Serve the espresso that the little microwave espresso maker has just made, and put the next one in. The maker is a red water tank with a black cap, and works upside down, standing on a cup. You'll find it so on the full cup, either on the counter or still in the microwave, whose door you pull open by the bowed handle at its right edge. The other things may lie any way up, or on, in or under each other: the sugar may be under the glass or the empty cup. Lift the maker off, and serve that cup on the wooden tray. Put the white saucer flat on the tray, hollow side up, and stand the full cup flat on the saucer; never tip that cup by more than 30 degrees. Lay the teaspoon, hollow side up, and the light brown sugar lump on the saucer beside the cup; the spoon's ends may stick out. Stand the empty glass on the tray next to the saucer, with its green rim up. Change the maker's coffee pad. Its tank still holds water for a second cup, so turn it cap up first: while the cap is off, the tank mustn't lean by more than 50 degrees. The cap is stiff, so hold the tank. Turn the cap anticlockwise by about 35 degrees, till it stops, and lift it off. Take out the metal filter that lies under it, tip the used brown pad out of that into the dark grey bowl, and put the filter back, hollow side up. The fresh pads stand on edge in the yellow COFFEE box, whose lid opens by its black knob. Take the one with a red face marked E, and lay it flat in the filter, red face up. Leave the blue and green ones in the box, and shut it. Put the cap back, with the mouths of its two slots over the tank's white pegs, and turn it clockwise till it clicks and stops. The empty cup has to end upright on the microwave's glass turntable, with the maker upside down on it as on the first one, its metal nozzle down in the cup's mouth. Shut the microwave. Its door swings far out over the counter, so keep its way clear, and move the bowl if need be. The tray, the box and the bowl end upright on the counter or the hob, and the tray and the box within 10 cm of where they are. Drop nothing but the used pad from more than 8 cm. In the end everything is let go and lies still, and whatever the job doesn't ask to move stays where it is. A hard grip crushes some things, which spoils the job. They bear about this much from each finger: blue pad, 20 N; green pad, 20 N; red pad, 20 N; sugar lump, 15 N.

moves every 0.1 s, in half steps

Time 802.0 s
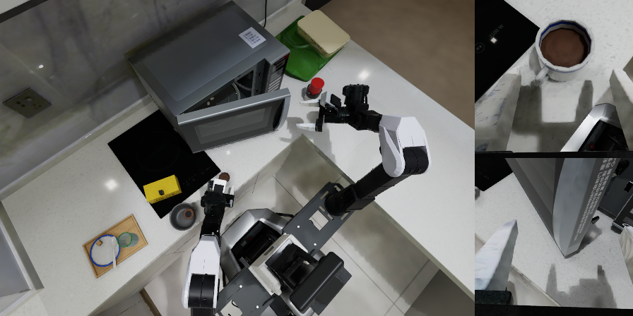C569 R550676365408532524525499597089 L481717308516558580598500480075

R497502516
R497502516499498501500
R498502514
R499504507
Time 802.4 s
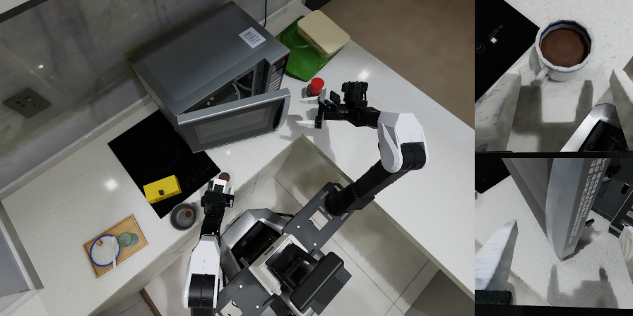C569 R550676367408532523524500597089 L481717308516558580598500480075

R500504503
hold
hold
L499506513500508500500
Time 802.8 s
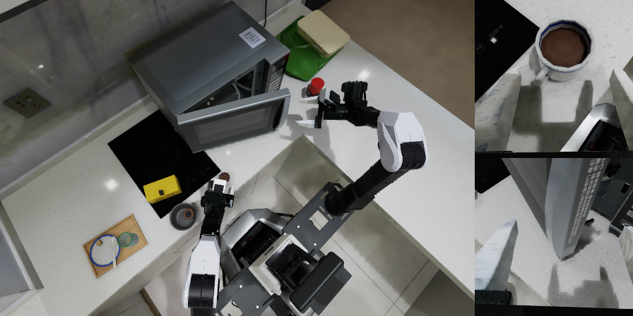C569 R550676367408532523524500597089 L481717308517558580598500479075

L499512523501516499500
L494512519501510499500
L491518516
L500514518499504499500
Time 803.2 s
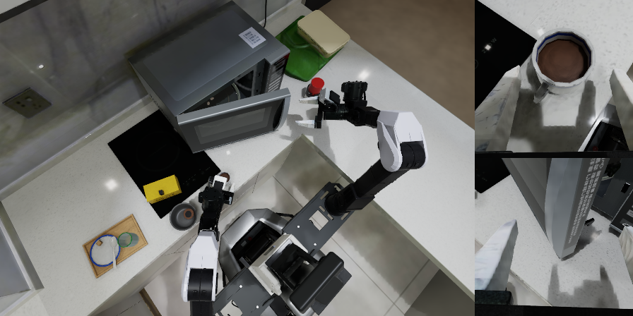C569 R550676367408532523524500597089 L482718312523557579596500472075

L501512520
L497512516499502501500
L498510514500504500500
L498510514
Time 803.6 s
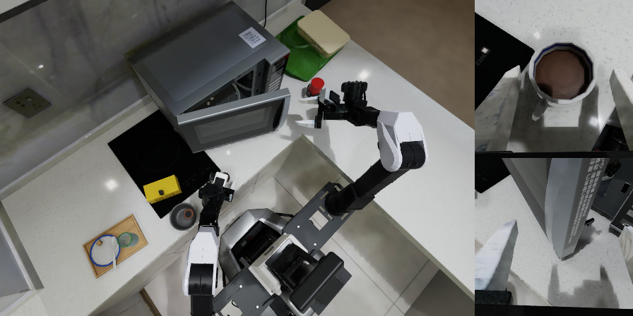C569 R550676367408532523524500597089 L483720315525557578595500469075

L497512513500502500500
L498510511
L498508506499500499460
L496504502499500499460
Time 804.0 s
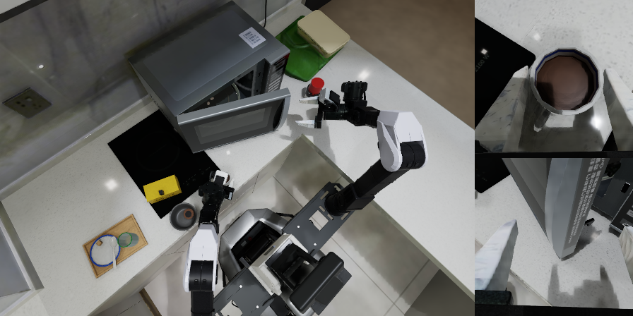C569 R550676367408532523524500597089 L483721317526557578595500468056

L497504500499500499460
L497504500499500501460
L497504500499500501460
L497504500499500499460
